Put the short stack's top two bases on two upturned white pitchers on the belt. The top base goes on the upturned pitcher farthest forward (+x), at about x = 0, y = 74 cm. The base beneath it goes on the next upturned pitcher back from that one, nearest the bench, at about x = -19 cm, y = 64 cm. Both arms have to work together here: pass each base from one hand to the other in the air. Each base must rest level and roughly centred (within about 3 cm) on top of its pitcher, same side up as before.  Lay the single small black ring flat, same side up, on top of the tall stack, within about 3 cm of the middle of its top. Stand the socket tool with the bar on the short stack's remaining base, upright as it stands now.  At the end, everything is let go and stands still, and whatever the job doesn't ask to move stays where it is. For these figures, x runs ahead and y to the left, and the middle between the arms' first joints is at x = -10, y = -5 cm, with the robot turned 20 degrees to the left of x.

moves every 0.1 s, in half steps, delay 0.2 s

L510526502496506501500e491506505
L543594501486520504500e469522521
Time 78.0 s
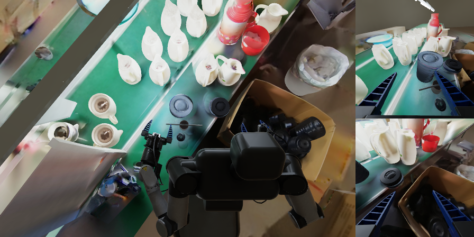C581 R611839304485557581598501517102e646772190 L478812298524528593597502474102e493778179

L588672494473540508500e443538539
L625720470464558514500e428546556
L628722440463568520500e425542564
L603688419467564519500e437532561
L561620434478544514500e458520543
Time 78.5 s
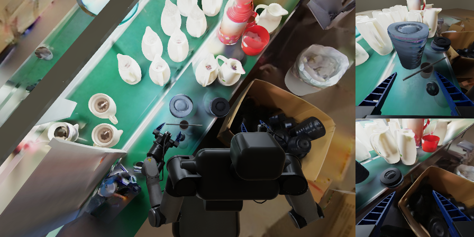C581 R611839304485557581598501517102e646772190 L500854291550552569580502440102e483784187

L524548472491518505500e483508519
L505510495
hold
hold
hold
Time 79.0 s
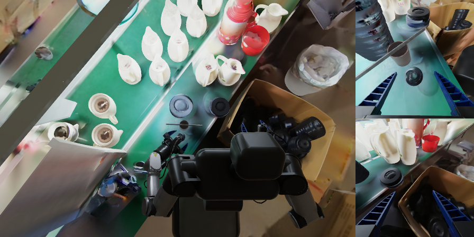C581 R611839304485557581598501517102e646772190 L507869283558561553567500426102e476787194

L498508502500502500487
L499518506500502500487
L501522506500500500483
L503522506500500500489
L503520504500500500488
L501520504500498500493
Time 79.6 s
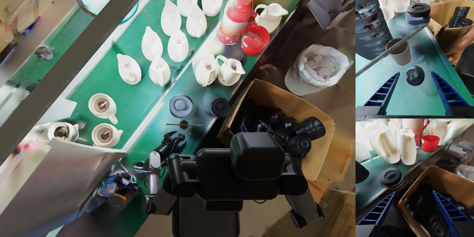C581 R611839304485557581598501517102e646772190 L507873284559562552567500425082e476789196

L502512502500498498460
L502506500500500498460
L501506494500500500460
L501506494498500500460
L501506494498500500460
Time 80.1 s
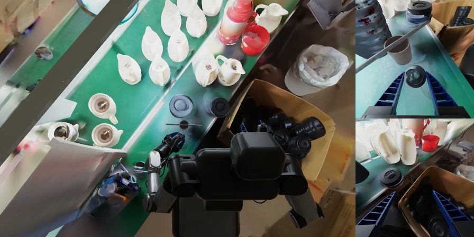C581 R611839304485557581598501517102e646772190 L507875285559561553567500426056e477791197

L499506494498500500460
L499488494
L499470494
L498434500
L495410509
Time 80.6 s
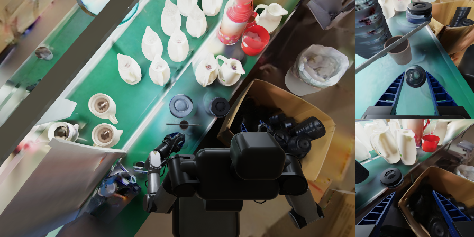C581 R611839304485557581598501517102e646772190 L507873285559561553567499426056e476790197

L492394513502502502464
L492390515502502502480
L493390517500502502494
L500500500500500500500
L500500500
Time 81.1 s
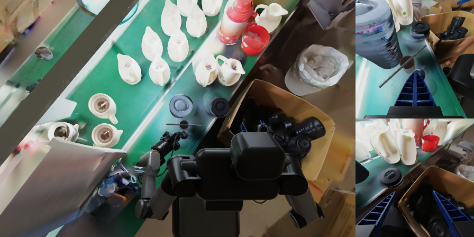C581 R611839304485557581598501517102e646772190 L506847289559561552567498426000e469780191

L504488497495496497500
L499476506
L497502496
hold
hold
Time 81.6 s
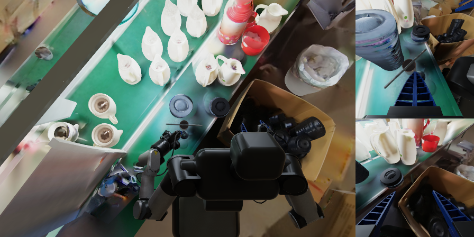C581 R611839304485557581598501517102e646772190 L506847289559561553567499426000e468779191

L500510498498498500514
L501518496498496500514
L506524497500494500525
L508524497500492502516
L507524495498492500524
L507524495498492500517
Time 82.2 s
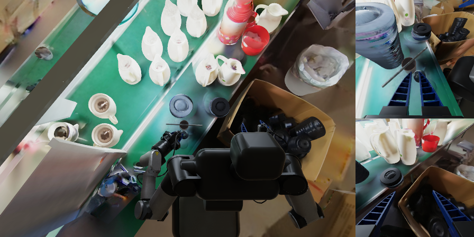C581 R611839304485557581598501517102e646772190 L506850288557562554570499428022e470780190

L505526495498492500522
L507526495498494500515
L507526495498494500519
L507524495500494500513
L506514497500496500507
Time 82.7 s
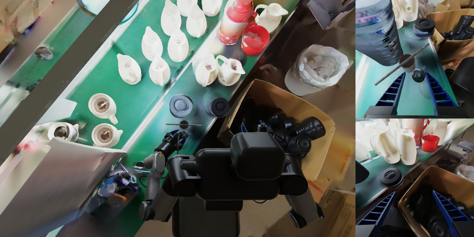C581 R611839304485557581598501517102e646772190 L508857287552563557574499433059e475782189

L504514497500496500510
L504516497500496500509
L505516495498496500505
L506514497498498500507
L506514499500498500507
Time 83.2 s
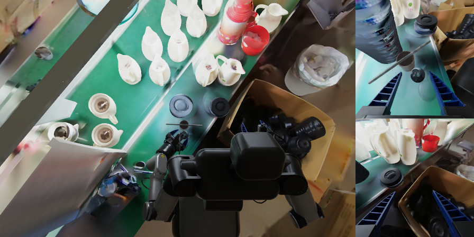C581 R611839304485557581598501517102e646772190 L509860287550563559576499435074e478783189

L504514499
L504510499500496500500
L504508501
L504508499
L504510497
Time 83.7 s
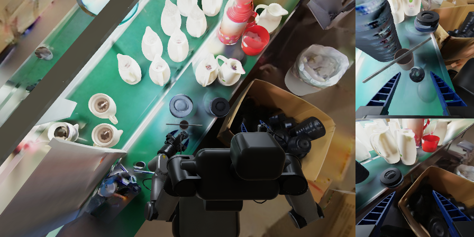C581 R611839304485557581598501517102e646772190 L509863287549564559578500437080e480784189

L504508499
L504508501500498498500
L502506502
L504506501
L504508501500498500500
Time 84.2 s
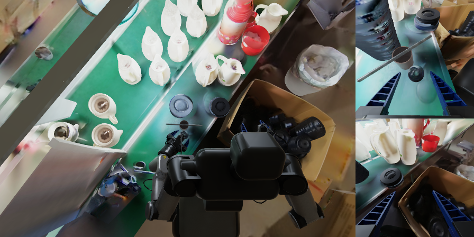C581 R611839304485557581598501517102e646772190 L510866286548564560578499438080e481785189

L504508501
L504508499
L504508499
L504508501502498500500
L502504502
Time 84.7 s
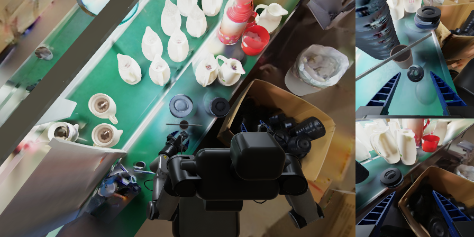C581 R611839304485557581598501517102e646772190 L510868286548565560579499438080e482786189

hold
hold
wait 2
L505504503
L505510505
L505510507
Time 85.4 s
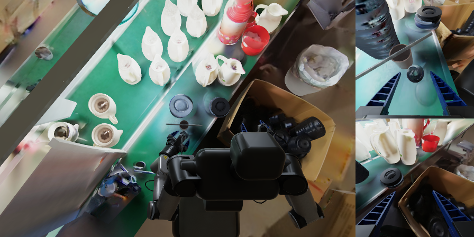C581 R611839304485557581598501517102e646772190 L511869286547564561579500439080e482786189

L505508507
L505508507
L503508506
L503508504
L503506504
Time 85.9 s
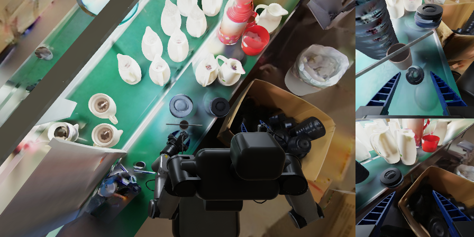C581 R611839304485557581598501517102e646772190 L512871287547564561579500439080e483788191

L505506505
L503506506
L503504504
L503504504500498500491
L503506504500498500491e489500506
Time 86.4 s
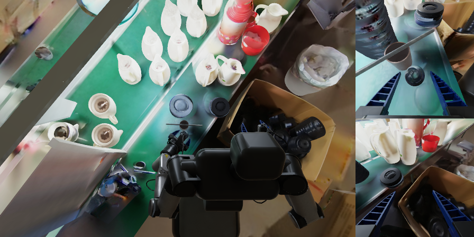C581 R611839304485557581598501517102e646772190 L512873288547564561579500439080e483789192

L502508502500500500494e487500506
L500508502
L500508502
L503506504
L502504502
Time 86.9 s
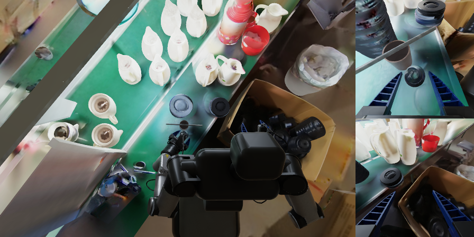C581 R611839304485557581598501517102e646772190 L512874288546564561580500440072e482789193

L502500502500500500460
L500500500500500500460
L502500500500500498460
L502500500500500498460
L500500500500500500460
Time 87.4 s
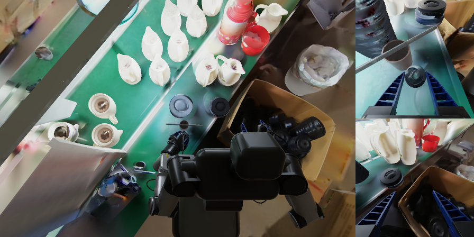C581 R611839304485557581598501517102e646772190 L512875288546564561580500440056e482790193

L500502500500500500460
hold
hold
hold
hold
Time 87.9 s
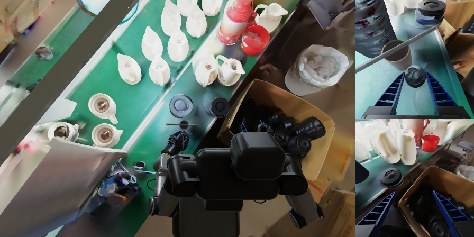C581 R611839304485557581598501517102e646772190 L513875288547564561580499440056e482789192

L497484496
L495466495
L489432496500504502490
L486408498
L484390502502506502490
L486388504502506502490
L486388512503508504490
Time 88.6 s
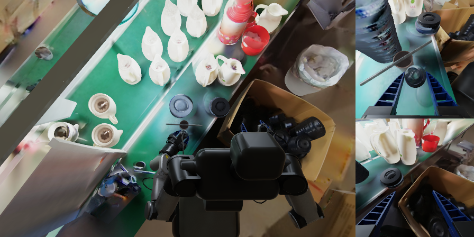C581 R611839304485557581598501517102e646772190 L511857288548564560579498438056e478783188

L488388516500508502490
L489390530500508502490
L490394542503508504490
L495398561505510503490
L499402571505510503490
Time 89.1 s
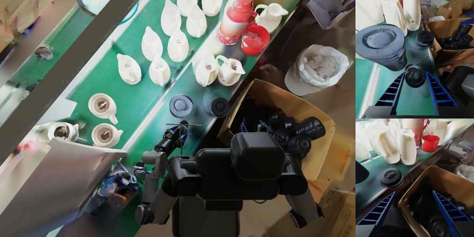C581 R611839304485557581598501517102e646772190 L508830294551564557575498434056e467777191

L500410579505510503490
L501418583505510503490
L501438571505508503490
L501452557504506501490
L500476528
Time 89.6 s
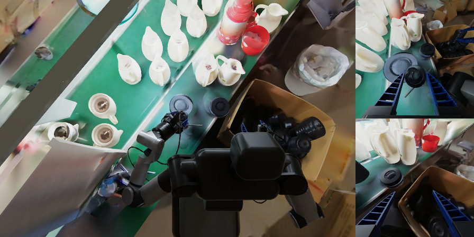C581 R611839304485557581598501517102e646772190 L508810312554564554571500429056e453779210

L500492510
hold
hold
L499506504
L498512510
L497516517
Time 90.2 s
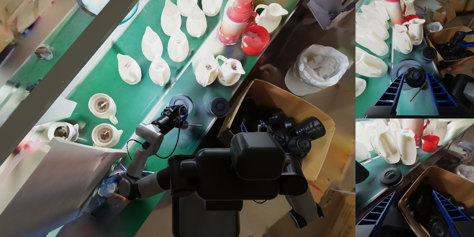C581 R611839304485557581598501517102e646772190 L508807315555564554570500428056e449780218

L497516519
L497516519
L499514518
L499514518
L497516519
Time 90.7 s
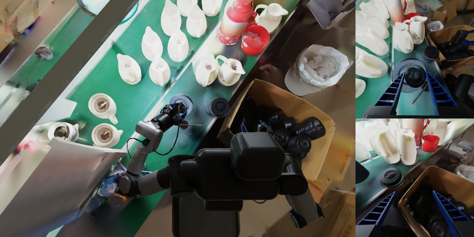C581 R611839304485557581598501517102e646772190 L507812320555564554570500428056e450781221

L497516519
L497516519
L499516518
L499516518
L498518514
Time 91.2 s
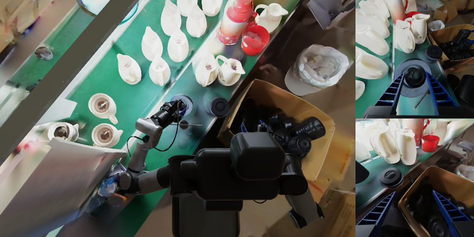C581 R611839304485557581598501517102e646772190 L506816324555564554570500428056e450783224

L498518512
L499512506
L501512504
L503516504
L502514502
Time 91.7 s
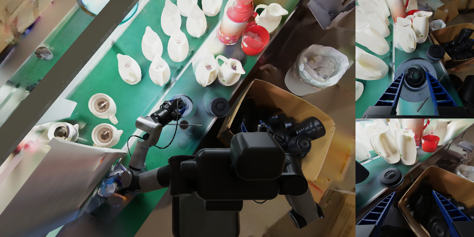C581 R611839304485557581598501517102e646772190 L505820326555564554570500428056e451785226

L500504502500498500519
L500500500500498500519
L502498500500500500516
hold
hold
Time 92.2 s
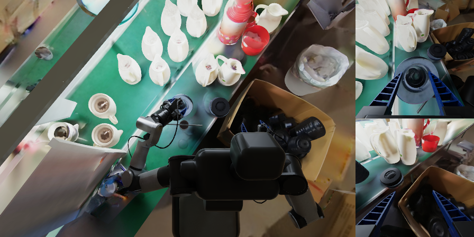C581 R611839304485557581598501517102e646772190 L505822327555564554570500429073e452785226

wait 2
L502484500
L502468500
L498454502
L498452502
L498470502
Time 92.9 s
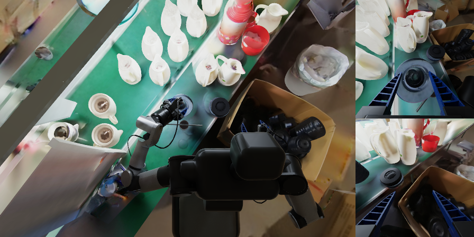C581 R611839304485557581598501517102e646772190 L506818326555564553570499429073e451784227

L498488502
hold
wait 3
L502498500e500500498
L506498501504504501500e500500498
L513496504510508502500e500498498
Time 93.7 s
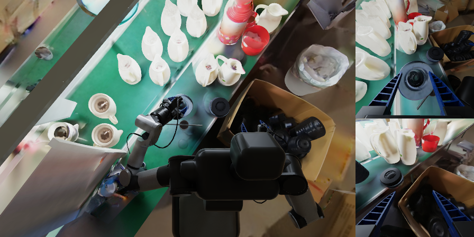C581 R611839304485557581598501517102e646772190 L506813327555564554570500429073e449782228

L519494505514510502500e497496496
L525492504516514501500e497494496
L531490503520516501500e495494495
L533488505525516502500e495494495
L533488503527518504500e495492493
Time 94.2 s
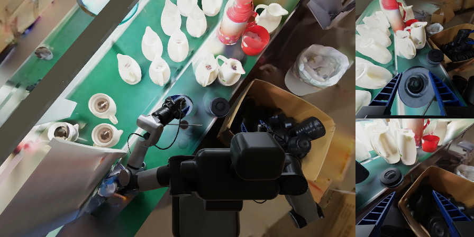C581 R611839304485557581598501517102e646772190 L510810328559558557563511423073e448782228

L537484502531518503500e495492493
L535482503533516503500e495490493
L535482501533516505500e495490493
L533478501535514507500e493488493
L529476502539510506500e493488491
